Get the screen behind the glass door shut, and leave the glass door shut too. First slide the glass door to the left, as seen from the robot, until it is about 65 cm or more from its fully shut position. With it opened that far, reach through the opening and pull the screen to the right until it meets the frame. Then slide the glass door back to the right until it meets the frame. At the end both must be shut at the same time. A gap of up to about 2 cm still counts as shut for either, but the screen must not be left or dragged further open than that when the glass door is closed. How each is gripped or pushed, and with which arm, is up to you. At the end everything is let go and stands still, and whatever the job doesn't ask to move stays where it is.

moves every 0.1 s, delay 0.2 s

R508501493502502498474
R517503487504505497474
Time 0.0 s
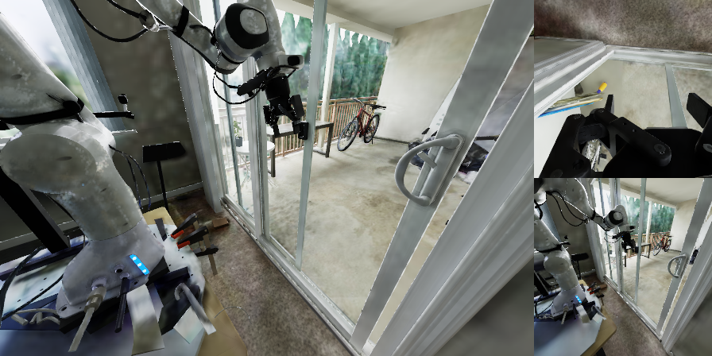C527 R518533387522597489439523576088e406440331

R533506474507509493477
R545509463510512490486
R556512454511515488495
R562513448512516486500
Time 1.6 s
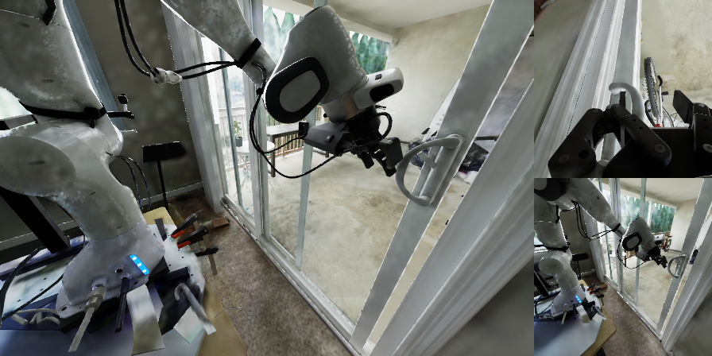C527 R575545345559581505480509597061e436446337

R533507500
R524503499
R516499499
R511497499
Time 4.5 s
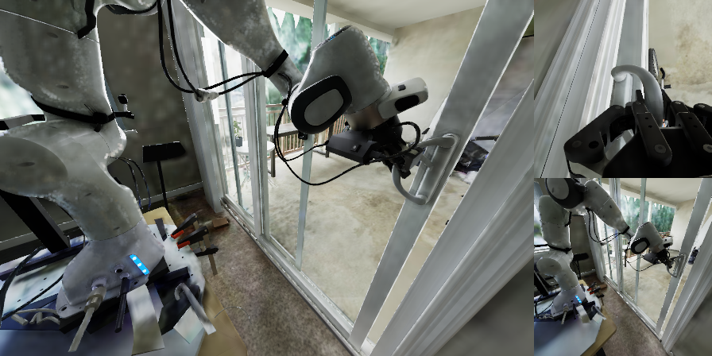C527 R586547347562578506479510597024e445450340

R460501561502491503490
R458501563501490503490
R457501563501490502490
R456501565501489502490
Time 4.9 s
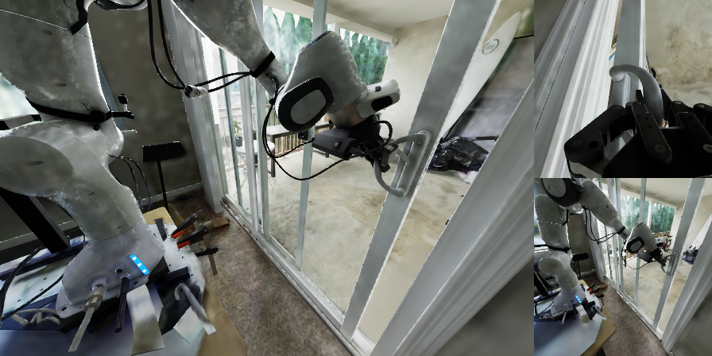C527 R578547358562578510475507597023e440448341

R454501565501489502490
R452501566501488502490
R451501567501488501490
R449501567501488501490
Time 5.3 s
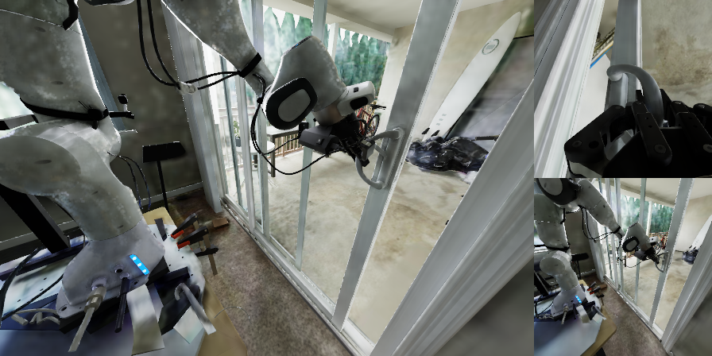C527 R570547369560578515470506595023e436446341

R449500567501488502490
R448500567501487502490
R448500566500487502490
R448500565500488502490
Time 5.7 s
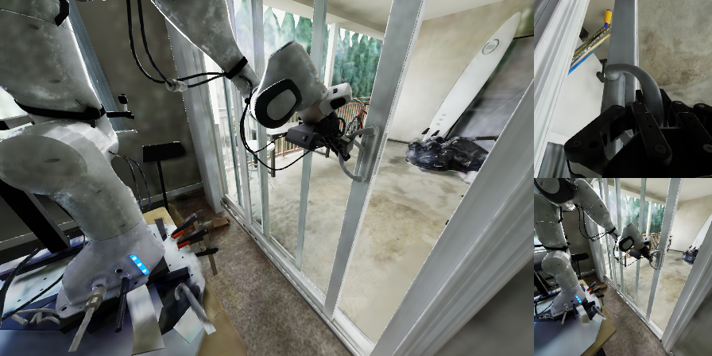C527 R561547381559578520463504593024e431444341

R450500564501488501490
R450500562501488501490
R452500561501488501490
R453500561502489501490
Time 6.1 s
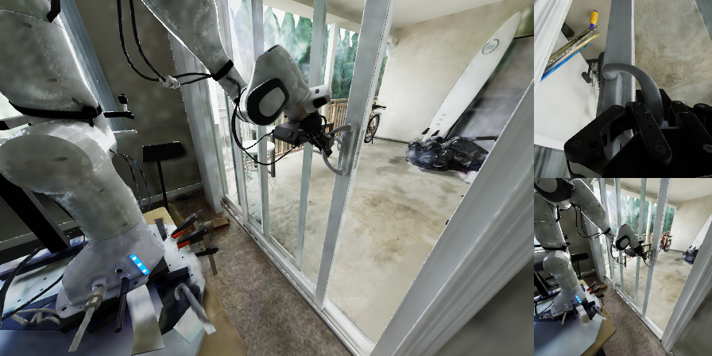C527 R552547394556579525455503589024e427443341

R455500560502490501490
R456500559502490501490
R455500558503491502490
R455500557504492502490
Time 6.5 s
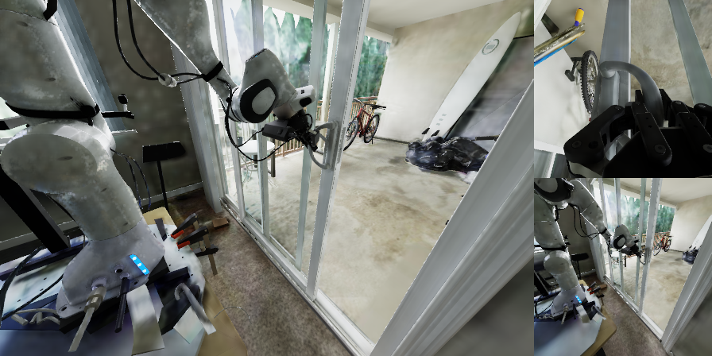C527 R543547407553579530447503585024e425443342

R454499557504492502490
R453499556504493503490
R453499557505494503490
R453499557505494503490
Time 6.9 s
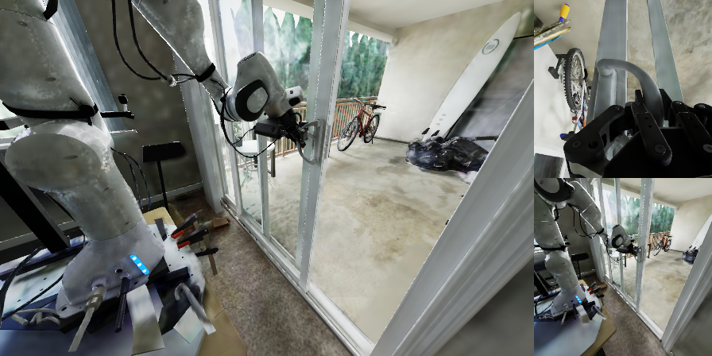C527 R534548419550579535441502580025e423442343

R454499557505494503490
R455499558505494503490
R456499558504494504490
R458499559504494504490
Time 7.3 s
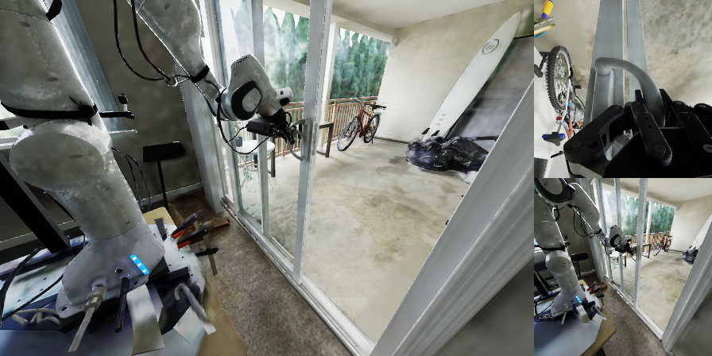C527 R525548431547579540436499577025e422442345

R459499559504494504490
R461499560504495504490
R461499560504495505490
R462499560504496505490
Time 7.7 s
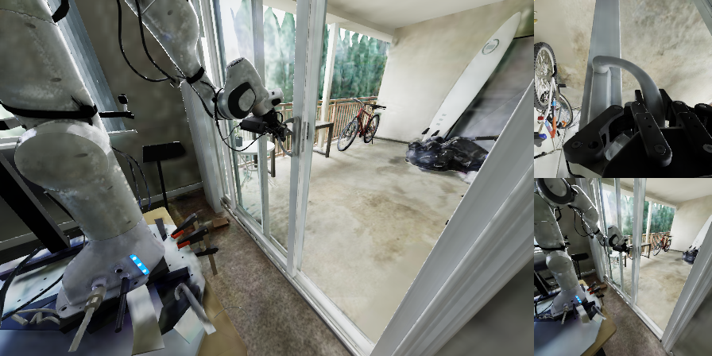C527 R516548443543579544431497572025e422443347

R463499560504496505490
R463499560504496505490
R463499559503496505490
R464499559503496505490
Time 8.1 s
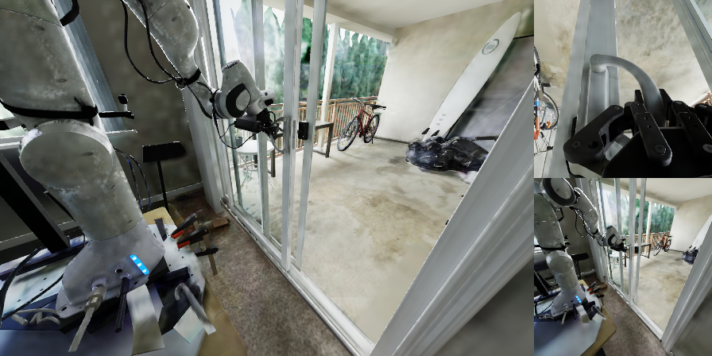C527 R508548456538579549426494568026e422444350

R464499559503497505490
R464499559503497505490
R466499557503497505490
R470499552502498505490
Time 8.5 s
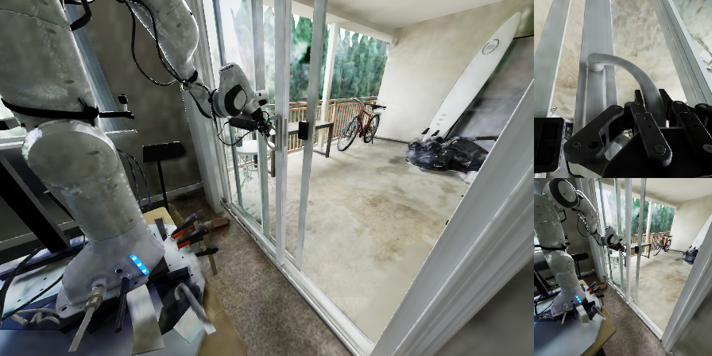C527 R499548468534579552423491563026e423445354

R476499546502499504490
R481499539502500504490
R487499533501501503490
R492499526501502503490
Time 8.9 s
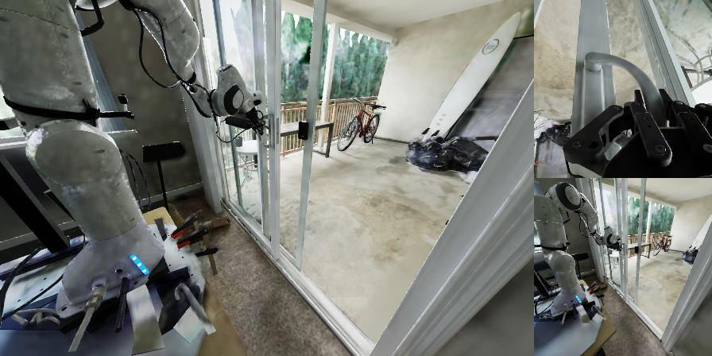C527 R491548479529579555420488559026e424446358

R496499520501503503490
R501499514500503503490
R502499511500503502490
R503499511500504502490
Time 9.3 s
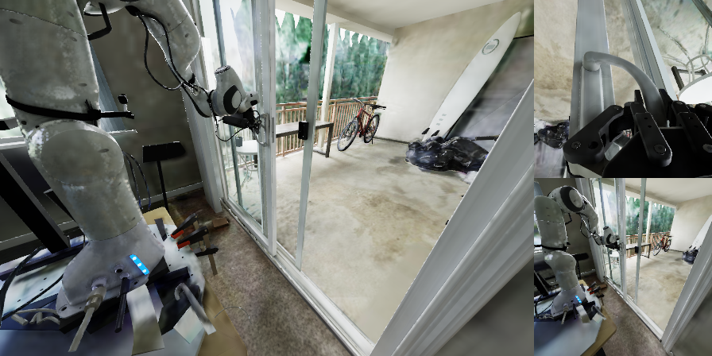C527 R486548485527578556419487557026e424447361

R502499511500504502490
R500499513500503503490
R500499513500503503490
R500499512500503503490
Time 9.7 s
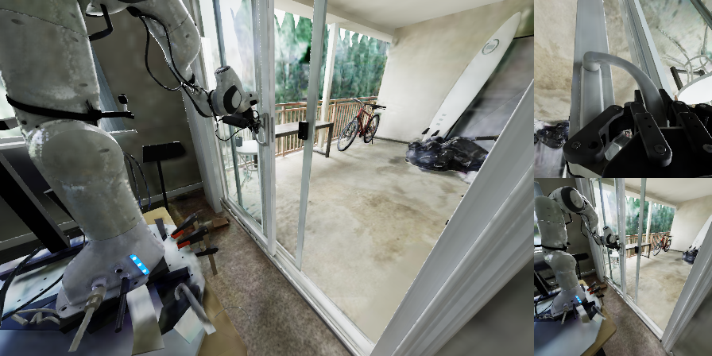C527 R486548486527578556419487557026e424448361

R499499512501503503490
R499499511501503502490
R500500500500500500490
hold
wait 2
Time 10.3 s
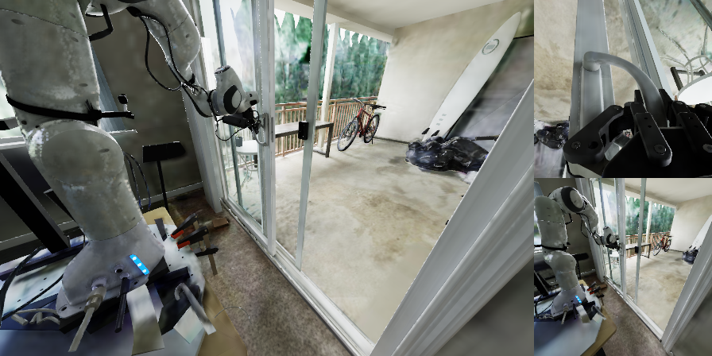C527 R486548486527579556419487557026e424448361

hold
hold
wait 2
R500500499500500500518
R499500498500500500518
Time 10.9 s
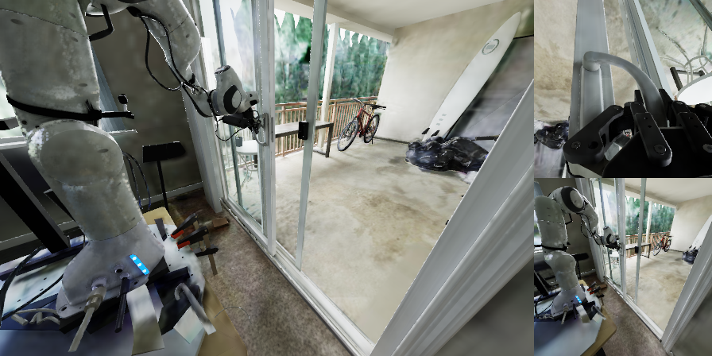C527 R486548486527579556419487557026e425448361

R495495490500501500518
R490491481500502501511
R485486468500503501500
R480481457500504502500
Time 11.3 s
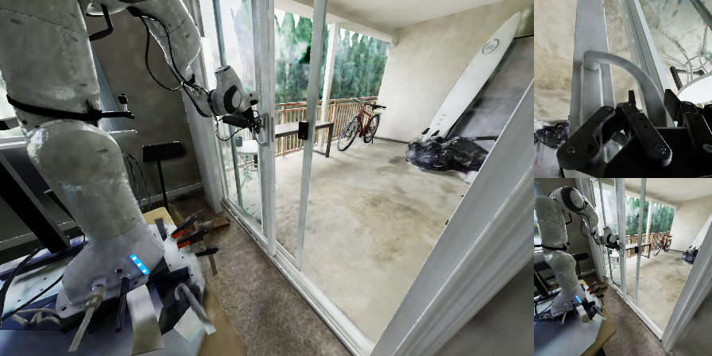C527 R486547486527578556419487557044e424447360

R487481445499506502500
R496482438498507501500
R514486428497508500500
R527490421496510499500
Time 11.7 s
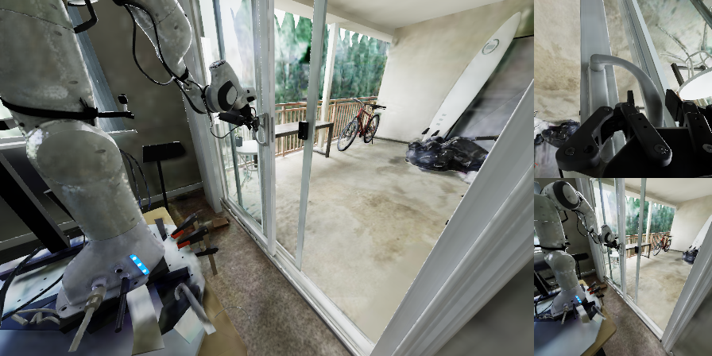C527 R484542478529577556422485561044e419444353

R536492418495511499500
R538493418494511500500
R538494431494510500500
R537494445495509501500
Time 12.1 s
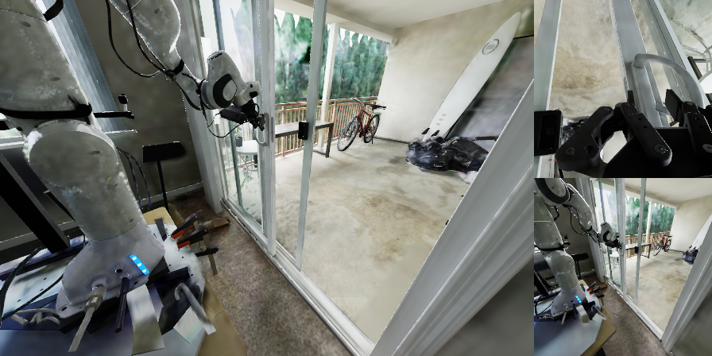C527 R497538459536577552429487569044e415441345

R537495469496506501500
R538497487496504501500
R542497508496502501500
R547499524496501501500
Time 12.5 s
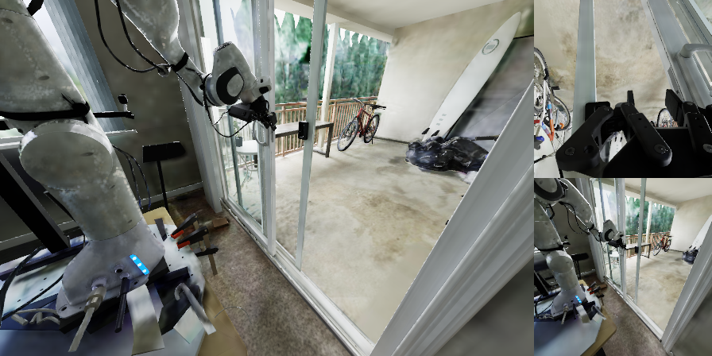C527 R510535447542578547435489576044e415441342

R544502528496500501500
R539505527496499502500
R527507517496499502500
R515506509496499502500
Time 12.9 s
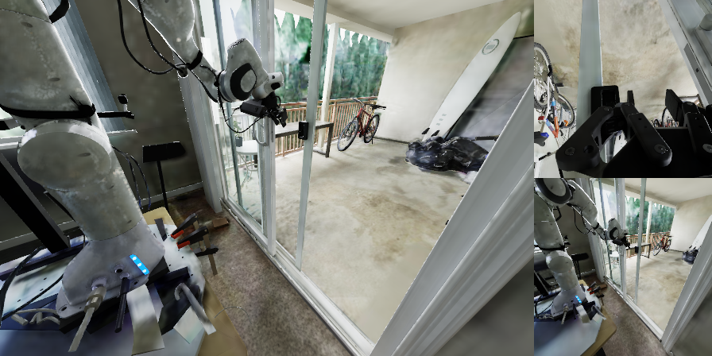C527 R521533454543578547437489577044e421443347

R506504502496499502500
R501503498496499501500
R499502496496499501500
R498503495496499501500
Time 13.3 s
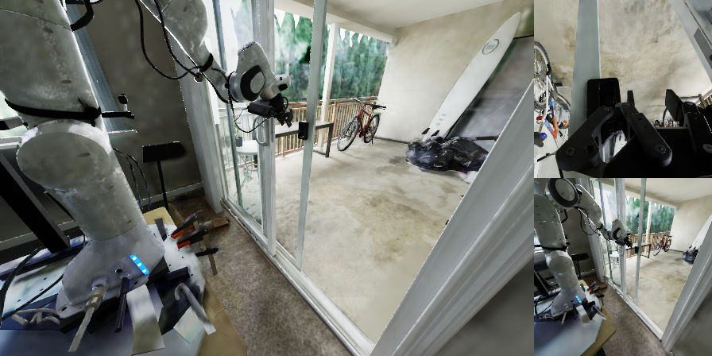C527 R526534458542578546437489577044e426445351

R498502496497499501500
R498501497
R498500499
R498499499
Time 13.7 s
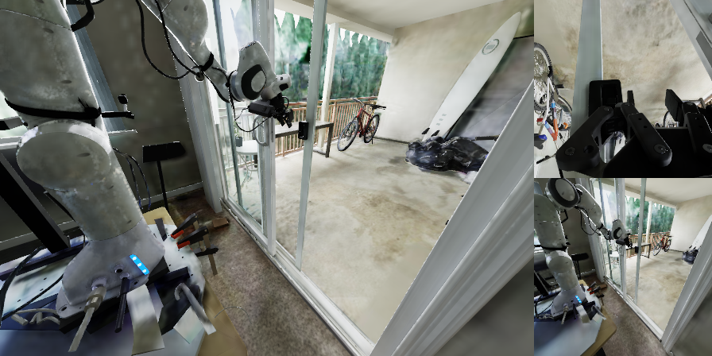C527 R526535457541579544436491576044e426445351

R498499500
R498499499
R499499499
R499499499
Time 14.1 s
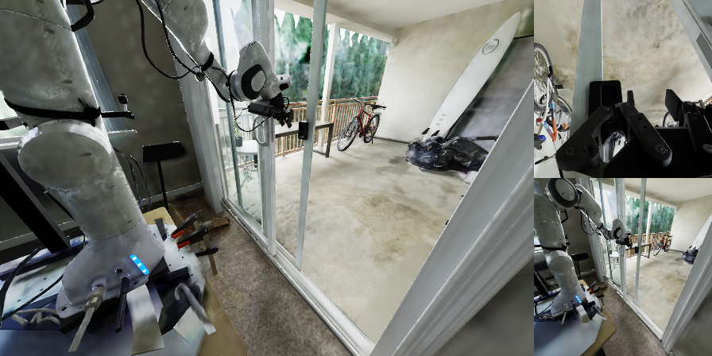C527 R525535457541580544436491576044e426445351

R499499499
hold
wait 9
R505506504500501500460
R513511511500501500460
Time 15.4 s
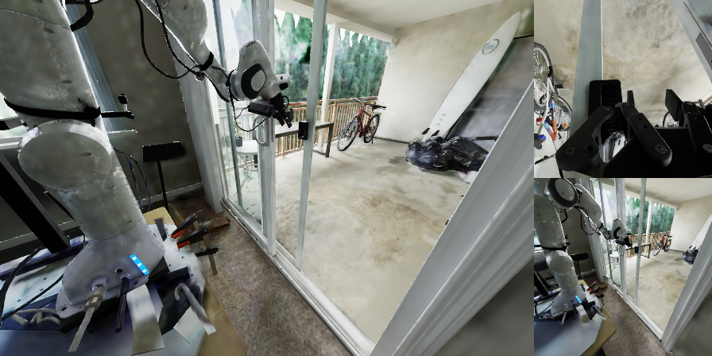C527 R525535457541580544436491576044e426445352

R523517519500501500460
R532523527500501500469
R535523528500501499478
R535521527500501499488
